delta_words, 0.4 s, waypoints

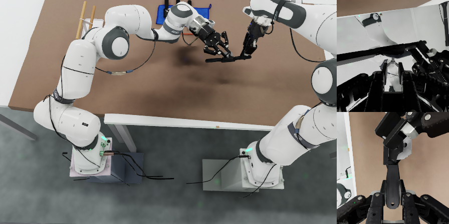R 355 957 669, -23 89 -39, 10 42 90, 24. L 274 949 676, 61 -1 -79, 76 -28 58, 23. Camera 1114, 1 93 37, 100 -1 0

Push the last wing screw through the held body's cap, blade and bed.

R right 0 tipaway 0 close 24 L right 2 away 1 tipaway 0 close 23
